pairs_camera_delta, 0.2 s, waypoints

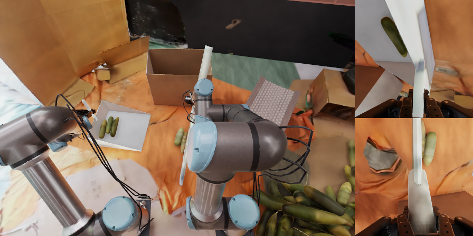R 104 -72 1167, -2 17 99, -98 -21 2, 42. L -510 -40 1282, 54 -25 80, -84 -20 50, 19. Camera 1239, -2 -51 -86

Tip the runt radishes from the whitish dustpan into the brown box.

R: position x=-23 y=-9 z=+7 rotation rx=-0.1 ry=+0.3 rz=+0.4 grip=-40 | L: position x=+22 y=-15 z=+3 rotation rx=+0.6 ry=-0.2 rz=+0.2 grip=-19
